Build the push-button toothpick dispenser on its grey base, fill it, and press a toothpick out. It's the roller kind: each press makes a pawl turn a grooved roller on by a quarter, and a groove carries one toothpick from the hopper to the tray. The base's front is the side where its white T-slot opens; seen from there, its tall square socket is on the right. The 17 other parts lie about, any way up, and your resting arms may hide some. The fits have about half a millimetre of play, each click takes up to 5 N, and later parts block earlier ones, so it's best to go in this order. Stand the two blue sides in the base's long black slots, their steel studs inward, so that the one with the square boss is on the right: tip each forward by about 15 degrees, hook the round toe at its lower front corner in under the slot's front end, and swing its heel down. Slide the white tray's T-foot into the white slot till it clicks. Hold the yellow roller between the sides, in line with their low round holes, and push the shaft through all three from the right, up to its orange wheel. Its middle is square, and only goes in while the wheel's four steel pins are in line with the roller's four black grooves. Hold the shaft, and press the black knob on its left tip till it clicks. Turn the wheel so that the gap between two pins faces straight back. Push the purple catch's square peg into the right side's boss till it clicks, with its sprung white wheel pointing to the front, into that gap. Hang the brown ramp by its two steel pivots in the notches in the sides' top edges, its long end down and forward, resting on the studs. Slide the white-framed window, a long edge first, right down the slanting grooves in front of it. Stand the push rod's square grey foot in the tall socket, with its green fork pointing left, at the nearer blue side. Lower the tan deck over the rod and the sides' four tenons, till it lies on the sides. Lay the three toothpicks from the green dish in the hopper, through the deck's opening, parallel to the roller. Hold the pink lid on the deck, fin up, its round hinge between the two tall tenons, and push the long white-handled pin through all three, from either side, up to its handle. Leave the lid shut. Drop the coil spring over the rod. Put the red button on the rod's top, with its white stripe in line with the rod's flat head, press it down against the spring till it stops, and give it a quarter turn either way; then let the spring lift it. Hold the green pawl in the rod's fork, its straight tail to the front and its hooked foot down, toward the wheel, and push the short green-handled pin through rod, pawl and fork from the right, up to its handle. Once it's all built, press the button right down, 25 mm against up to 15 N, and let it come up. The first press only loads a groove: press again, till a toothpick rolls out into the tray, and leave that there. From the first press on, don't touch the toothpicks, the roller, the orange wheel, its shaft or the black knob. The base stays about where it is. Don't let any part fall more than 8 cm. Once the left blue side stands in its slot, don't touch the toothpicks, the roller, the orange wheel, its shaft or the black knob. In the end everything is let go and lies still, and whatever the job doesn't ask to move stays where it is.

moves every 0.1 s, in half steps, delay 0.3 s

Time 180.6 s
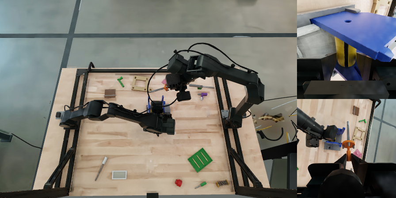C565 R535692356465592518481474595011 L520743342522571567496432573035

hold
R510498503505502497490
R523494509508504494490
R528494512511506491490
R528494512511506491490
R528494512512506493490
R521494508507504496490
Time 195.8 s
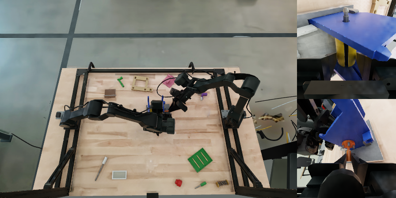C565 R536741341432550446495570571011 L520743342522571567496432573035

R498500499500500500512 L500500500501500498508
R498498499502500501510 L500500500500500500507
hold
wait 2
R507496506 L498496493
R514494510 L495490490
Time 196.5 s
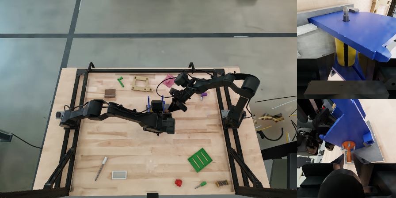C565 R535741341432550446495570571022 L521743342522571567496432573043

R515490513 L496486486
R512490510 L497486489
R510490509 L496488491
R510490509 L498490491
R510492509 L498488491
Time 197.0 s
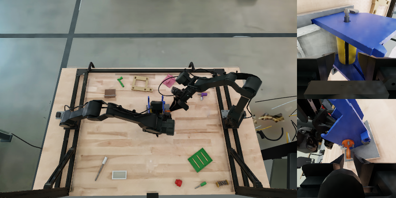C565 R538740342432550446496570571022 L520741340522571567496432573043

R505494505 L498492493
R501496502 L498494493
L498494493
L498490493
L498490493
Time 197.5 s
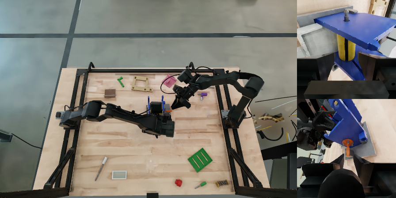C565 R540738344432550446496570571022 L519739338522571567496432573043

L500492494
L500492494
L498492493
L498492493
L498490493
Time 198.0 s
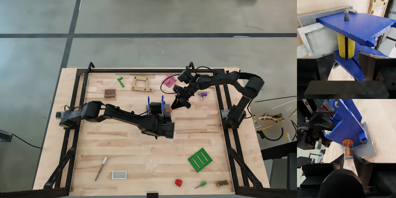C565 R540738344432550446496570571022 L519737337522571567496432573043

L498490493
L498492491
L499494496
hold
hold
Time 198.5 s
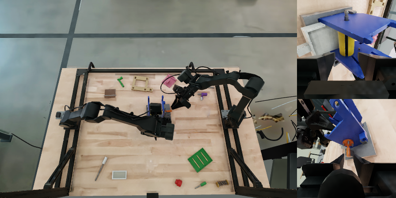C565 R540738344432550446496570571022 L518736335522571567496432573043

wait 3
L496474472500506500500
L481416415500520500500
L464368371500532500500
L460386393500528500500
L477446450500514500500
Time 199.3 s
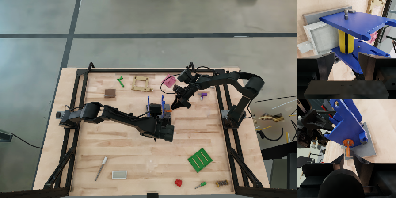C565 R540738344432550446496570571022 L518734333523571567496432573043

L494492492
hold
hold
hold
hold
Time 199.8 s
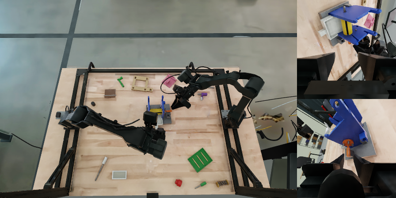C565 R540738344432550446496570571022 L512713314534571562509432573043

L495504509499498502500
L483512537499496510500
L465528573498492522500
L442540602494488534500
L415548621490484541500
L388554630485482546500
L362560625478480548500
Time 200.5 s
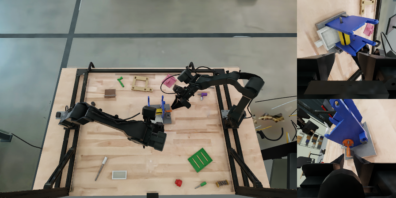C565 R540738344432550446496570571022 L507717324524574562513434574043

L342560609472478546500
L327556588466476544500
L320552561462476539500
L322548534459476534500
L335542509459476528500
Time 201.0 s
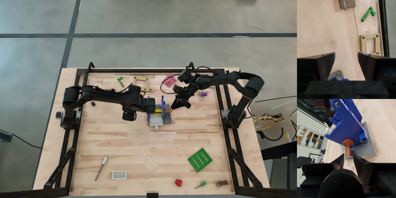C565 R540738344432550446496570571022 L474730354482586548520455587043

L359532491461478520500
L385526480466482515500
L417518478474486509500
L451510484484492506500
L479504492493496502500
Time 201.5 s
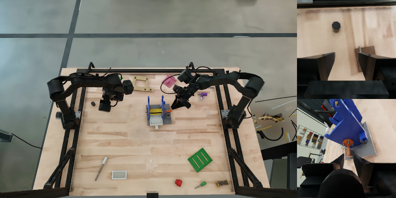C565 R540738344432550446496570571022 L434739359454588511508491599043

L497500497
hold
hold
hold
hold
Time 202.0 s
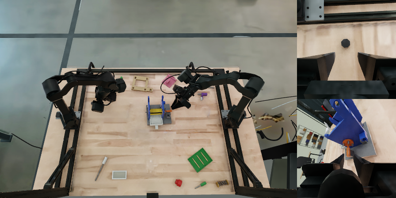C565 R540738344432550446496570571022 L425741356450587500503501600043

L494510500
L489520501
L487522501
L491516502
L491512502
L494510500
L494510500
L494510500
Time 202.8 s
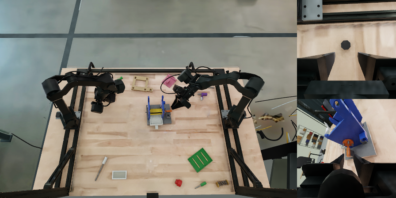C565 R540738344432550446496570571022 L423745356451587500502501600043

L494510500
L494510498
L496506499
L498502499
hold
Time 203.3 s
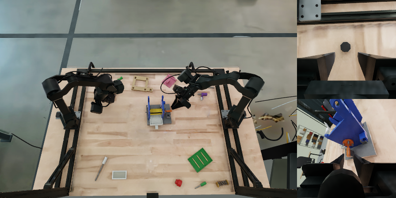C565 R540738344432550446495570571022 L422747356451587500502501600043

hold
R500492500502500499500
R499468498512498495500
R500440494523498492500
R508418488529498492500
R520412483531498492500
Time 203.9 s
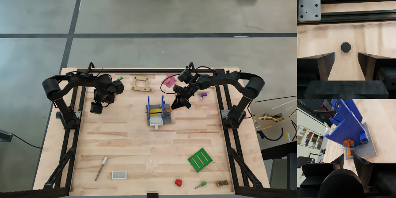C565 R540736344433551447496569572022 L422747356451587500502501600043

R528422481527498493500
R523448486518498495500
R510478495509500498500
R502496501
hold
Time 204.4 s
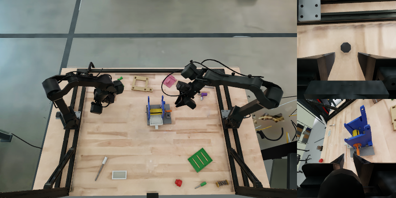C565 R543718341438567458497551586022 L422747356451587500502501600043

hold
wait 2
R496500501502500499500
R482496503509500496500
R465488507518498497500
R447482510526498495500
